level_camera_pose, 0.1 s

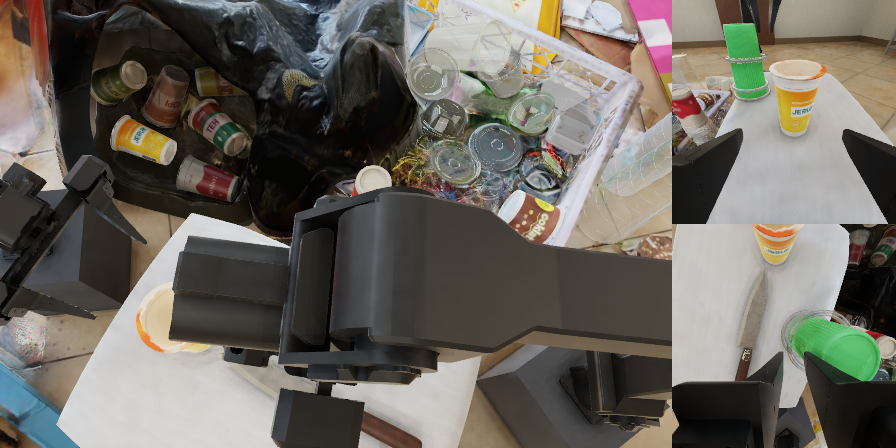R -4 453 77, -15 98 11, 17 -9 98, 18. L -226 515 139, 85 31 -43, -46 1 -89, 86. Camera 860, 2 93 36, 100 -2 0
R499613269485598511517491598018 L444629285585531457454501411086

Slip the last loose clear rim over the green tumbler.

R499613269485598511517491598019 L443629285
